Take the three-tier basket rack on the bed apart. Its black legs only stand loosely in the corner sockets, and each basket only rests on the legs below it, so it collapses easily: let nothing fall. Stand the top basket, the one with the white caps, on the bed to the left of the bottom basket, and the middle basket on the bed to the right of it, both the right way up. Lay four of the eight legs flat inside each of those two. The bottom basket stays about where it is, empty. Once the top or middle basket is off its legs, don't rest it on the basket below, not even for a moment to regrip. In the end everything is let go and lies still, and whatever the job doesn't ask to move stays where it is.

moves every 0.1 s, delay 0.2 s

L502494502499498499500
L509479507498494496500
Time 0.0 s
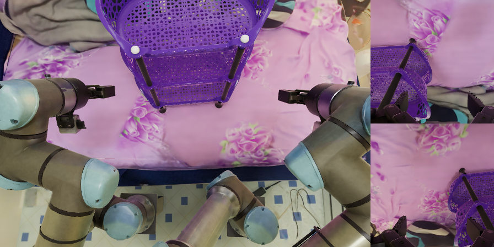C575 R578651313504587549400501506087 L433652319504587548400503502088

L517460514496488492500
L524448518495483490500
L526446518494481490500
L523454515495483492500
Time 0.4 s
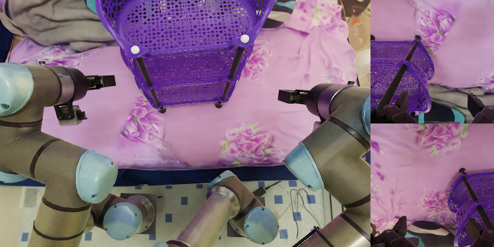C575 R578651313504587549400501506087 L437642322504589546401509492088

L516469510496489494500
L507486505498495497500
L503497501
hold
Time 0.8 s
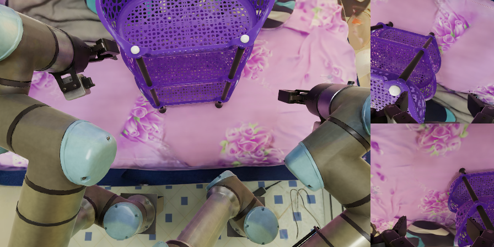C575 R578651313504587549400501506087 L444628327505591542405517473088

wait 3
L501500501
L503499502499497499500
L507497505498494498500
L512496508497491496500
L516495511497489495500
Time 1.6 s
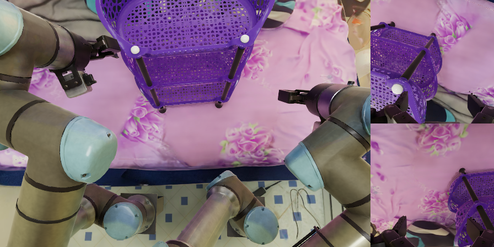C575 R578651313504587549400501506087 L445627328505591541406518471088

L520495512496487494500
L523494513495485494500
L526495515494482493500
L529495516494480493500
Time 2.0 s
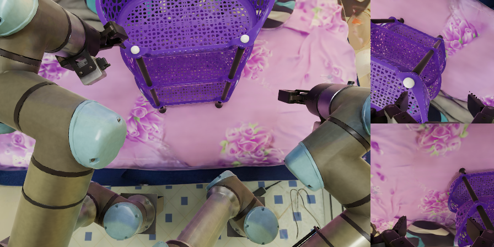C575 R578651313504587549400501506087 L451625331505593538413522456088

L532496516494479493500
L534496516494478493500
L536497516494477493500
L537498515493476494500
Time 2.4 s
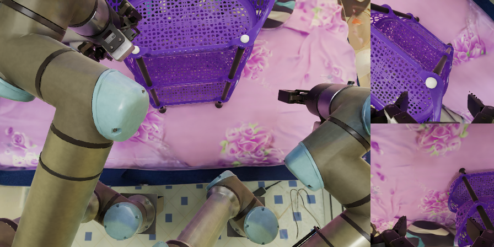C575 R578651313504587549400501506087 L462624337504595532429525435088

L538499514493476494500
L538500513494476495500
L538501512494477496500
L537502511495478497500
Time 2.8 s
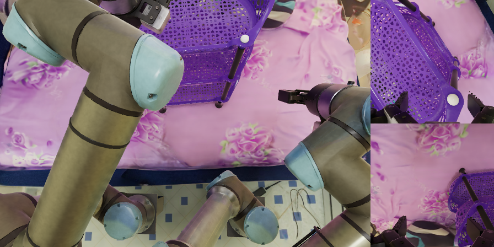C575 R578651313504587549400501506087 L475623342503597525454524414088

L536503510495478497500
L534504508496479497500
L531504507496481498500
L528505505496484499500
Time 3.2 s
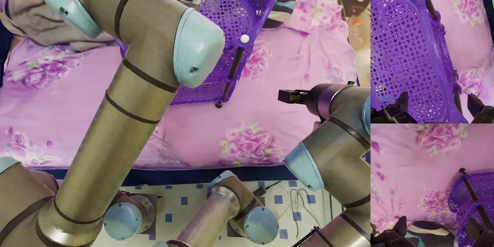C575 R578651313504587549400501506087 L488624346501598519481519404088

L524504504497486499500
L520504503498489499500
L514503502499491499500
L509502501499495500500
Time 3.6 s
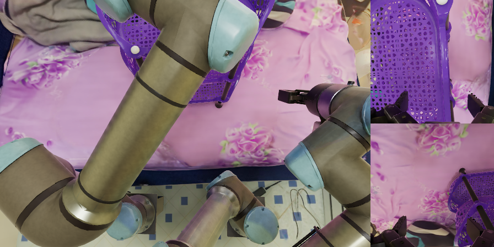C575 R578651313504587549400501506087 L498625348499599515502515401088

L504501501
L502500501
hold
hold
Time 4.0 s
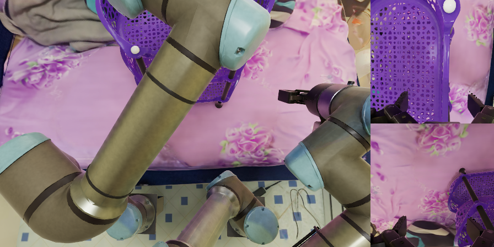C575 R578651313504587549400501506087 L501626348499599514508514401088

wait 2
L500506500500500500477
L500512499500500500477
L500517499500500500478
L500516499500500500494
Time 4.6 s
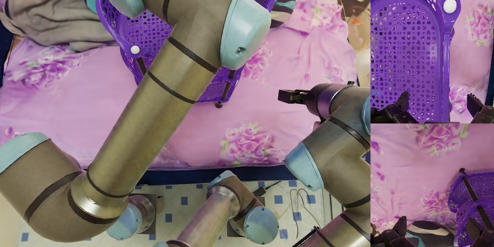C575 R578651313504587549400501506087 L501627348499599514508514401078

L500516499
L500515499
L500515499
L500515499
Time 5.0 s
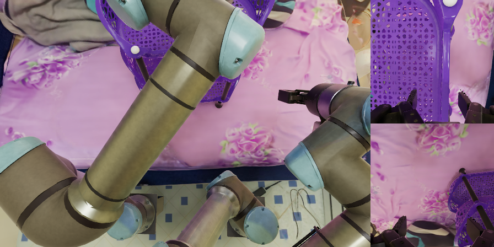C575 R578651313504587549400501506087 L501633348498599514508514401064

L500511499
L500509499500500500476
L500509499500500500476
L500511499500500499478
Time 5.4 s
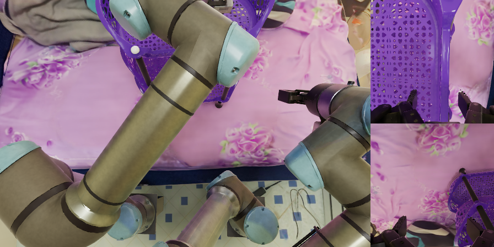C575 R578651313504587549400501506087 L501638348498599514508514401063

L500511499500500499494
L500509499
L499508500
L499507500
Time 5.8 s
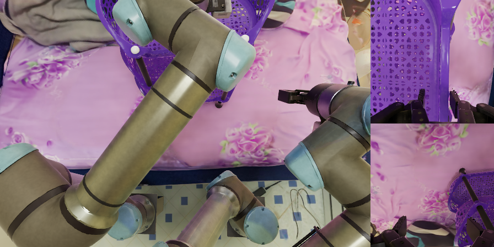C575 R578651313504587549400501506087 L502642348499599514508514401040

L499507500
L499506499
L500505499
L500504499
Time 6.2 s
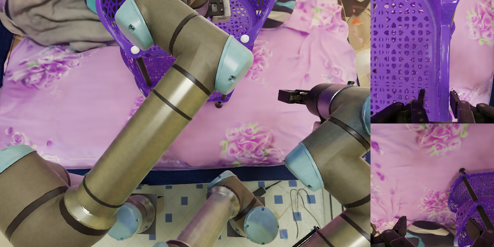C575 R578651313504587549400501506087 L501645348499599513508514401040

L500504500
L500504499
L500503499
L499503499
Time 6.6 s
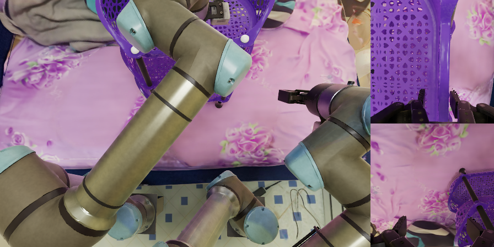C575 R578651313504587549400501506087 L501647348499599513508514401040

L500502500
L500502500
L500502500
L500503499
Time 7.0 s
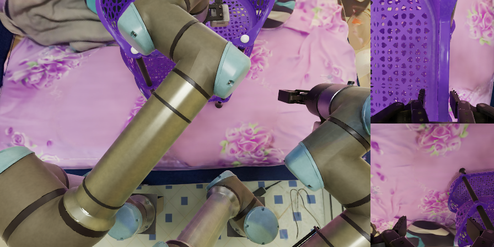C575 R578651313504587549400501506087 L501648348499599513508514401040

L500503499
L500502499
L500502500
L500502500
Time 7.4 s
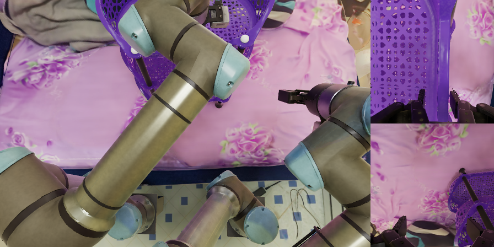C575 R578651313504587549400501506087 L501649348499599513508514401040

L500502500
hold
L499500499501500500460
L499499499501500500460
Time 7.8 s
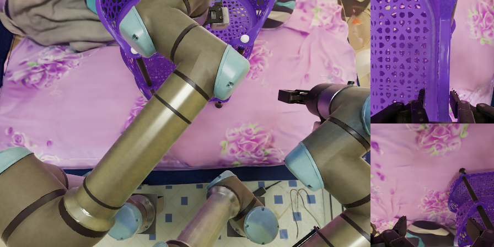C575 R578651313504587549400501506087 L501650348499599513508514401040

L499499499500500500462
L500499500500500500478
L500499500500500500493
L500500500500500500495
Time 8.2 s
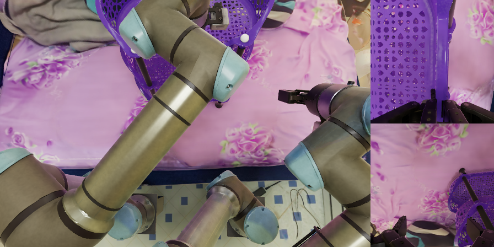C575 R578651313504587549400501506087 L501650347499599514508514401006

L500500500500500500495
L500500500500500500495
hold
hold
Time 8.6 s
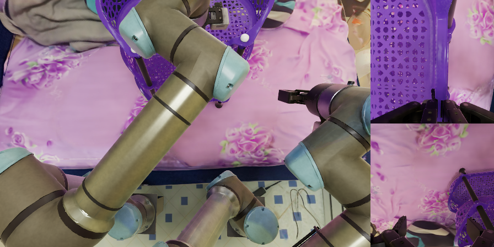C575 R578651313504587549400501506087 L501650347499599514508514401005

hold
hold
hold
L500499500
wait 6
L500497501
L500495503
L500490502
L499487501
L500483500
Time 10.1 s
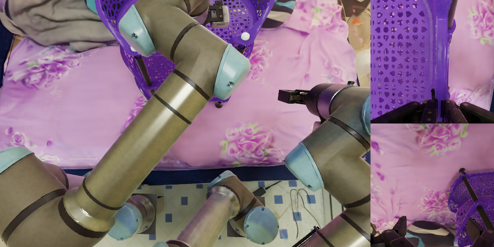C575 R578651313504587549400501506087 L501649348499599514508514401005

L500484501
L500484500
L499484500
L499483500
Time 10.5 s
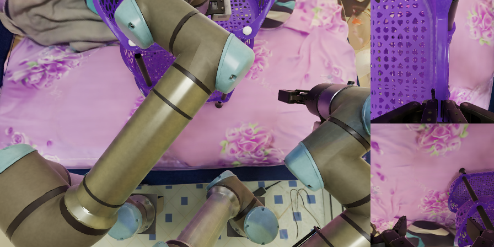C575 R578651313504587549400501506087 L501643348499599514508514401005

L500487500
L500487500
L500486500
L500483501
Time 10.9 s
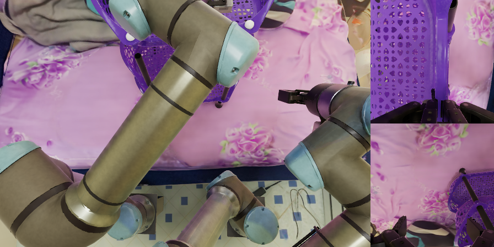C575 R578651313504587549400501506087 L501637348499599514508514401005

L500484500
L500484500
L499484500
L500484500
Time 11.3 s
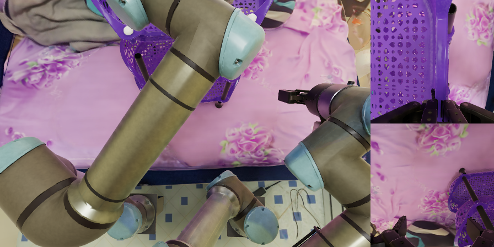C575 R578651313504587549400501506087 L501632348499599514508514401005

L500487500
L500493500
hold
hold
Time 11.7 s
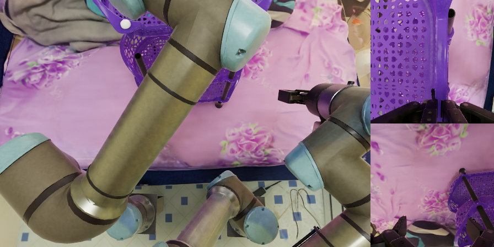C575 R578651313504587549400501506087 L501626348499599514508514401005

hold
L493500504
L475500513500499500495
L448500526499497500495
L422500536499496499495
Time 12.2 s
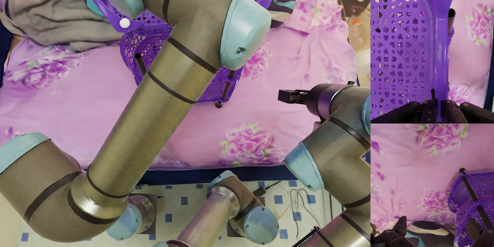C575 R578651313504587549400501506087 L500626349498599514508514401005

L400500539499495500495
L384500535499495500495
L374499527500494500495
L372500517500495499495
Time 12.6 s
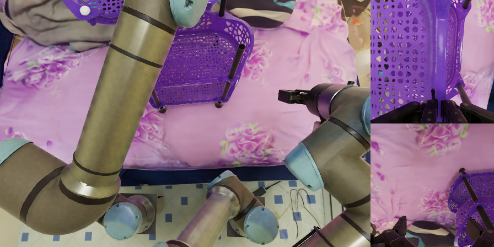C575 R578651313504587549400501506087 L471626361498599513513513402005

L379500507500495499495
L393500499500496499495
L416499494500496500495
L447500494
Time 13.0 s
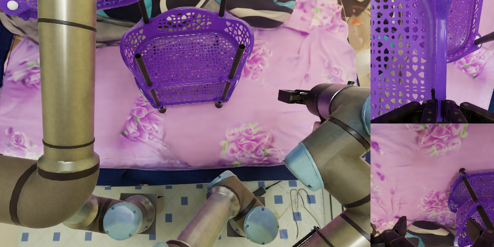C575 R578651313504587549400501506087 L425626367498599512519512403005

L477499497
L494500499
hold
hold
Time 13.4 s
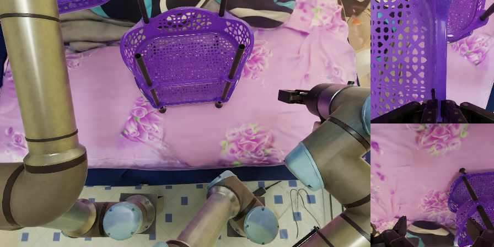C575 R578651313504587549400501506087 L407626365497599512522512403006

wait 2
L498503501
L494511504
L487523507
L479535510500499500495
L471547510
L465558508500498500495
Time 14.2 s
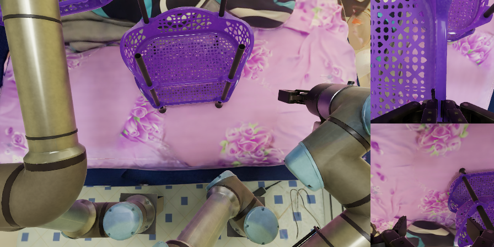C575 R578651313504587549400501506087 L404632367497599512522512403006

L460569503
L456577497501498500495
L454584489
L453590479501498500495
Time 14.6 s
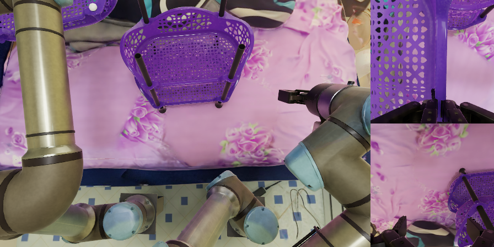C575 R578651313504587549400501506087 L391654370497599512524512404006

L454593469500498500495
L456594458500497500495
L461592449
L467589441501498500495
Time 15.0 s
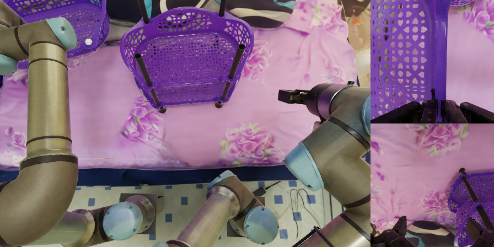C575 R578651313504587549400501506087 L374688362497599512526512404006

L474583436
L480575433501498500495
L487566433
L492556436501498500495
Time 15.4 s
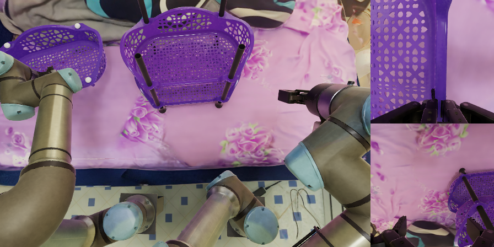C575 R578651313504587549400501506087 L362720340496599513528513405006

L497546442
L499536452500498501495
L501526464
L501515478
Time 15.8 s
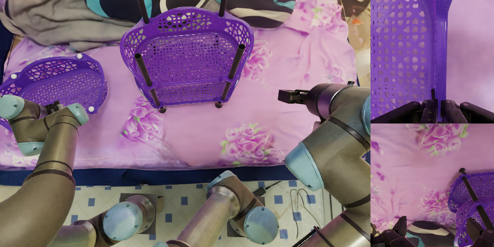C575 R578651313504587549400501506087 L360740318496599513530514406006

L501505490
L501500497
hold
hold
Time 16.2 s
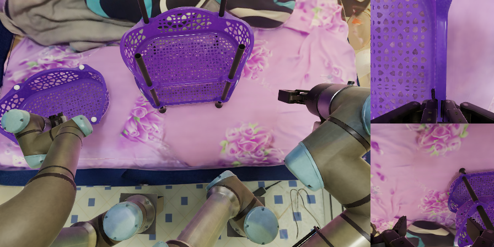C575 R578651313504587549400501506087 L360746310495599512531513406006

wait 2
L500505500
L500512500
L500517500
L500518500
L500517500
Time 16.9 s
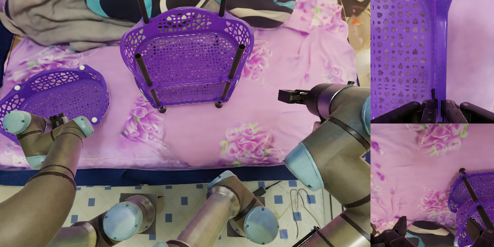C575 R578651313504587549400501506087 L360748310495599513531514406006

L500513500
L500508499
L500504500
L500503499
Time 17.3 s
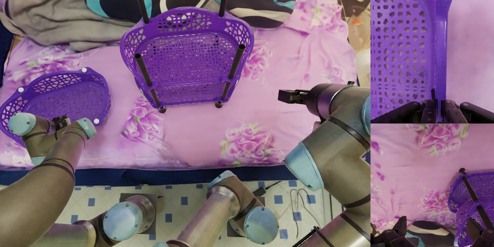C575 R578651313504587549400501506087 L360753310495599513531514406006

L500502500
L500502500500500500537
L501502500500500499537
L501501500500500499536
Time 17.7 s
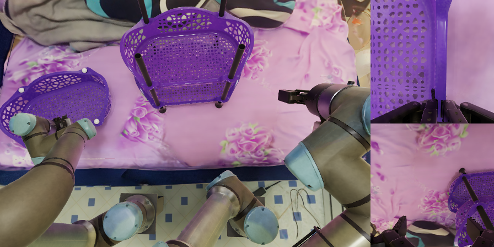C575 R578651313504587549400501506087 L360754310495599513531514406006

L501501499500500500523
L500500499500500500511
hold
L500494500500500500507
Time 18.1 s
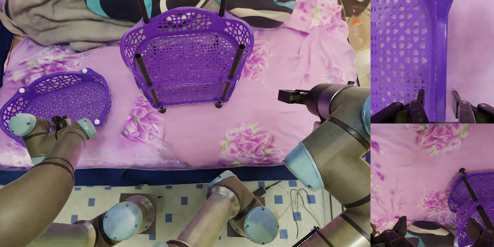C575 R578651313504587549400501506087 L360754310496599513531514406042

L500488500500500500507
L500483500500500500507
L500483500
L500484500
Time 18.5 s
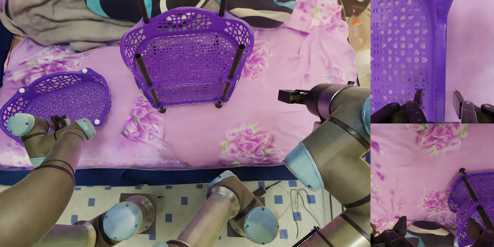C575 R578651313504587549400501506087 L360751310496599514531514406049

L500484500
L500484500
L500484500
L500484500500500500507
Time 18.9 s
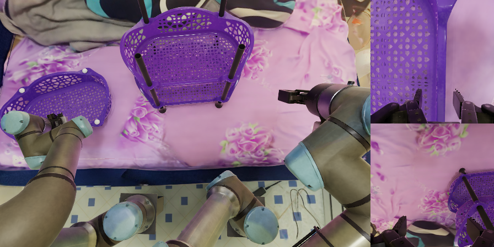C575 R578651313504587549400501506087 L360745310496599514531514406050

L500484500500500500507
L500484500500500500506
L500484500
L500484500
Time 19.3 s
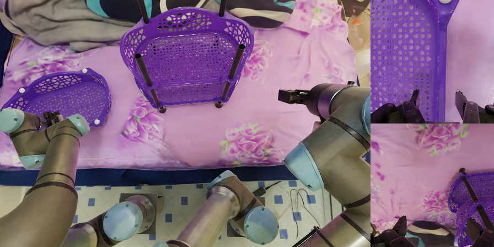C575 R578651313504587549400501506087 L360739310496599514531514406057

L500483500
L500483500
L500484500
L500491500
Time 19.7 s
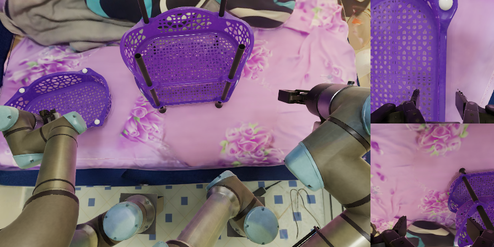C575 R578651313504587549400501506087 L360734310496599514531514406057

L500497500
hold
hold
L501499502500501500500
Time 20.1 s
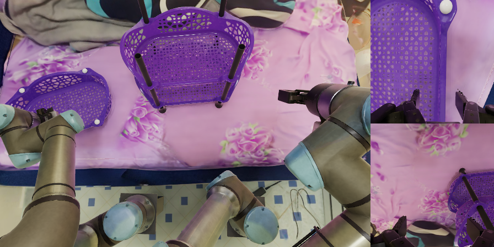C575 R578651313504587549400501506087 L360730310496599514531514406057

L505495507501505501500
L512489516504511502500
L521482524507518504500
L528477531509523506500
L535472535511528507500
L542467539513532508500
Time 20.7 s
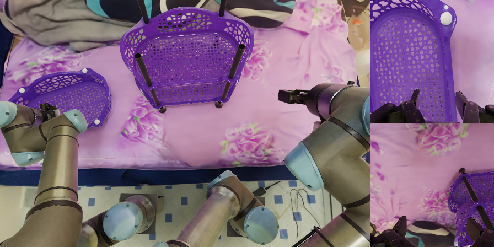C575 R578651313504587549400501506087 L365726316495598520516521403057

L550462539514535509500
L557457539516538512500
L563454536517540513500
L568451532519541514500
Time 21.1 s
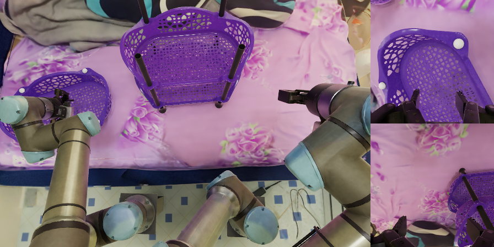C575 R578651313504587549400501506087 L381713330496592538474536410057

L572449526520541515500
L574447520521541516500
L575447513522541517500
L574448506523539517500
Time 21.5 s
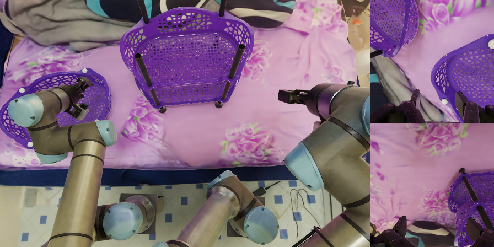C575 R578651313504587549400501506087 L405695342506580559428544447057

L572450499524537516500
L568452494523534516500
L562455489523531515500
L556459485522527514500
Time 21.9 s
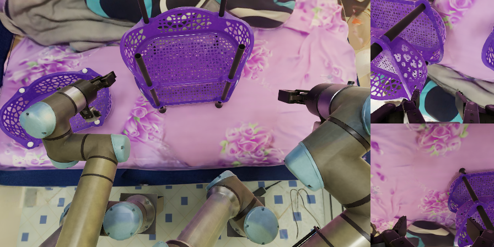C575 R578651313504587549400501506087 L432676344524564573406534501057

L548464483520524511500
L541469483518520510500
L532475485515516508500
L524482487511511506500
